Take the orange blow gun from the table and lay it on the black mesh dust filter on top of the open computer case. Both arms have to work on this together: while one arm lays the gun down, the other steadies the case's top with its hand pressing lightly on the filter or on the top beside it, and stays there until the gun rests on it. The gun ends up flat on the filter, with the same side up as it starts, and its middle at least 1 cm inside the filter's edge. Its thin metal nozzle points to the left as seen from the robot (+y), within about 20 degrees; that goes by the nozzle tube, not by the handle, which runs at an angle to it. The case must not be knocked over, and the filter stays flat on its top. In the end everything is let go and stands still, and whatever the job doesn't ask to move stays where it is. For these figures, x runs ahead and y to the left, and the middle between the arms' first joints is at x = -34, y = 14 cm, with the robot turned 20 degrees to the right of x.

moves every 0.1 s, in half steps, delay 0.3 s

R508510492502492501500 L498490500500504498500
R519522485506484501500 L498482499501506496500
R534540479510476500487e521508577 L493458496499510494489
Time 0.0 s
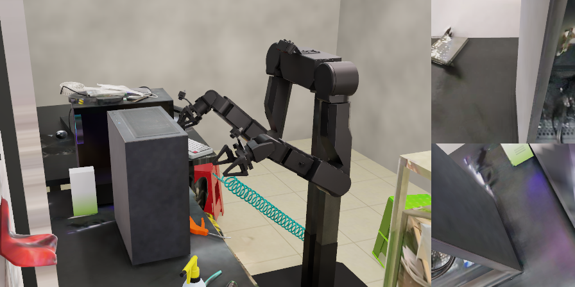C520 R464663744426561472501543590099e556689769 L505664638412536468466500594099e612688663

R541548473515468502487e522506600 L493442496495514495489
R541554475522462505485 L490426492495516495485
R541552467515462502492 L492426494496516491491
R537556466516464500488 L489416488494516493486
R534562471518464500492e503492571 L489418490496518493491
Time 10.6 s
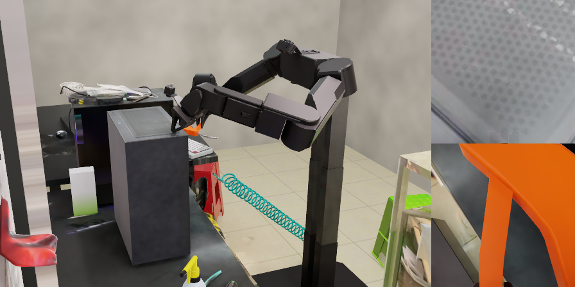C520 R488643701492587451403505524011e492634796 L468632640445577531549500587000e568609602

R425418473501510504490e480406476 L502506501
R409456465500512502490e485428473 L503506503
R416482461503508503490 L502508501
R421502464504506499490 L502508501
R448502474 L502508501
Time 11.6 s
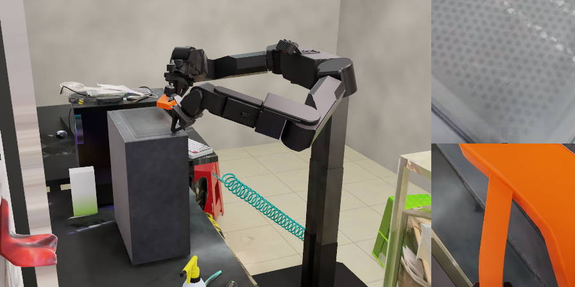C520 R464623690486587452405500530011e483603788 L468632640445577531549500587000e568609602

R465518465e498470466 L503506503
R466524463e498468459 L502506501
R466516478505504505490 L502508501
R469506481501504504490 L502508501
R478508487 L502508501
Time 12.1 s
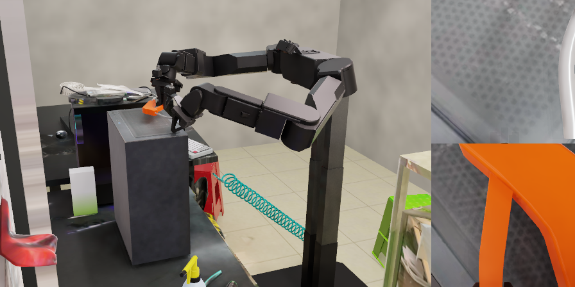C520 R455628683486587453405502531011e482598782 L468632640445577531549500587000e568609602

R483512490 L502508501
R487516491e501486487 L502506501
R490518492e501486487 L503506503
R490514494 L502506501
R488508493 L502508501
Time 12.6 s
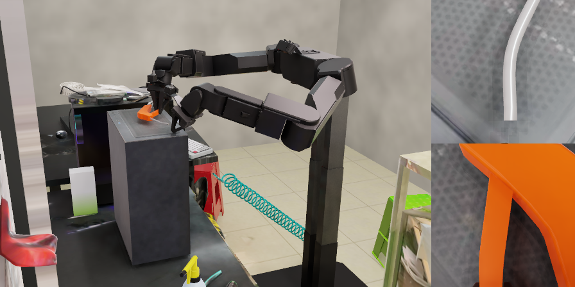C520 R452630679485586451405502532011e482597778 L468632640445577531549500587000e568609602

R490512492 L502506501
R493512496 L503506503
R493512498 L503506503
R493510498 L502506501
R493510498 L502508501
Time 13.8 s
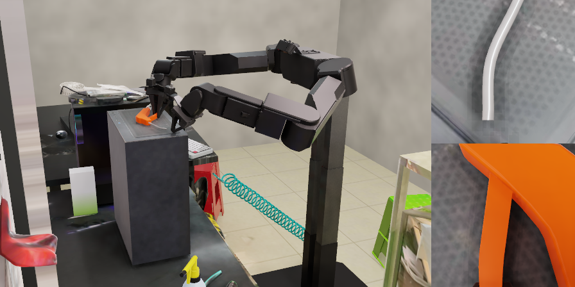C520 R451632678484586452405501532011e482596776 L468632640445577531549500587000e568609602

R499504502 L502508501
R499504502 L502506501
R499504502502502500523 L502506501
R499504502502502500523 L502506501
R499502502500500500518 L503506503
R495502505 L504508501
R495502505 L504508501
R495502505 L502508501
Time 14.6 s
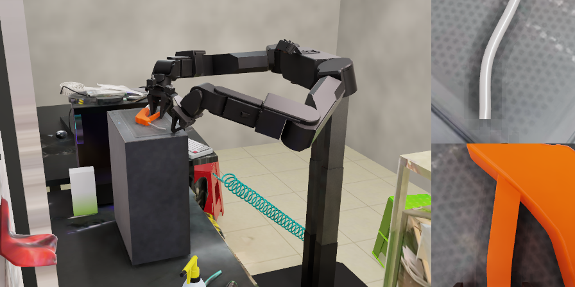C520 R452632677484586452405500531031e482596775 L468632640445577531549500587000e568609602

R495502505 L502508501
R496490509 L504508501
R497478513 L504508501
R502452524 L502508501
R508430531 L504508501
R516408531 L504488501
R525394527493496504500 L502470501
R529398528493494504500e510440543 L511440495
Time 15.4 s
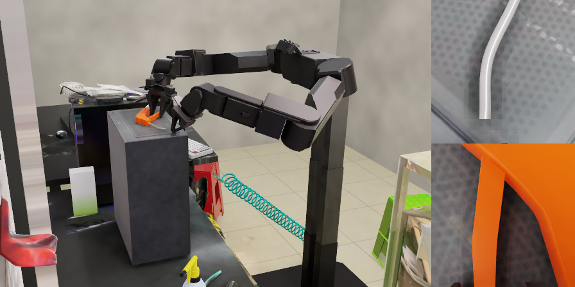C520 R450630683484588456406500535031e483593778 L468632640445577531549500587000e569609602

R528408532494494501500e513440544 L518412489
R519434526497496505500 L515406486498498509500
R519460510497496503500 L512420489498500511500
R520474499498494500500 L510442498502502508500e515462492
R518476500498494500500e508464508 L506446499502502508500e513460493
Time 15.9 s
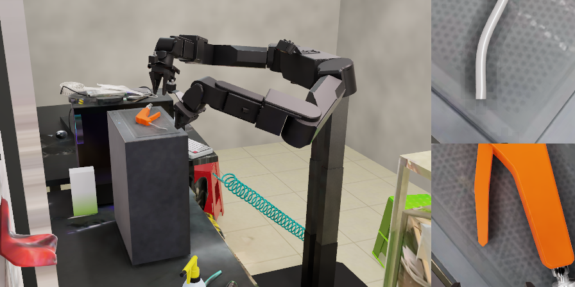C520 R453612691483587454406500535031e484584787 L472626638449581530549499587000e570605601

R515472501e511458510 L506448492496500507500
R510470506499498506500 L506460499
R514474499 L507462502
R518480498496494501500 L506458499
R516476498496494501500e508470506 L506454499499502506500e511462495
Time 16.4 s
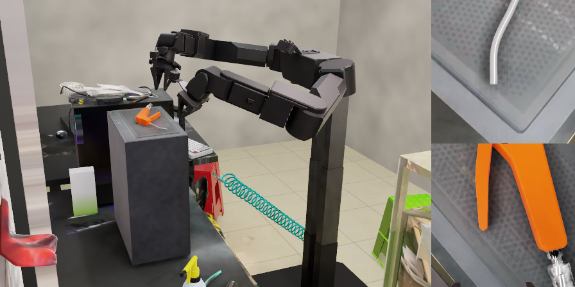C520 R454610693483588455406500535031e485579789 L474620637448580531549499587000e573599599

R514476499e510470506 L504460501499502506500e510466498
R508476500 L501466498498500507500
R511482495 L499474502
R511484495 L499476504
R511484495 L499474504
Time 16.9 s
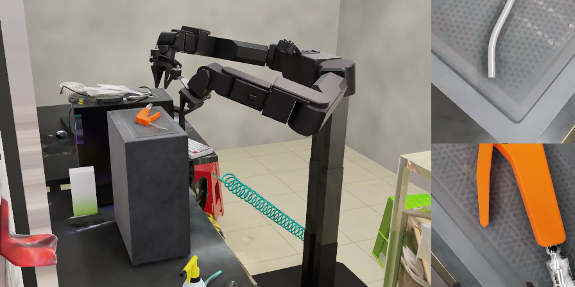C520 R454609693483587454406500534031e486576790 L476617636448580531549498587000e574596599

R511484495 L499474504
R511484495 L499476502
R507488496 L499482502
R505492497 L500490500
R502496500 L500496502
hold
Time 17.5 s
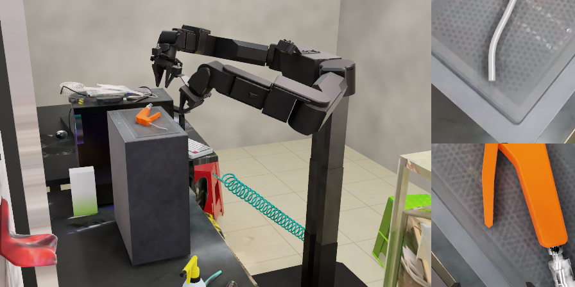C520 R455608693484587454406500533031e486575790 L476615637447579531549499587000e574596599

hold
hold
hold
hold
hold
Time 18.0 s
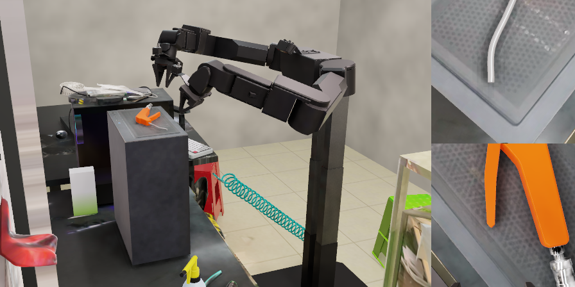C520 R455608693484587454406500533031e487575790 L476615637447579531550499587000e574596599

hold
hold
hold
hold
hold
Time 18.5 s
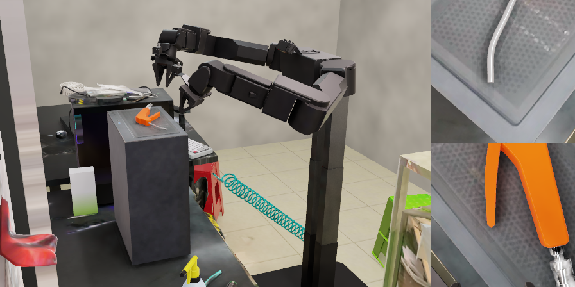C520 R455608693484587454406500533031e487575790 L476615637447579531550499587000e574596599

hold
hold
hold
hold
hold
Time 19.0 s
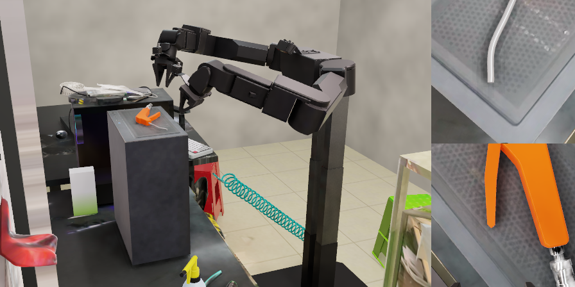C520 R455608693484587453406500533031e487575790 L476615637447579531550499587000e574596599

done
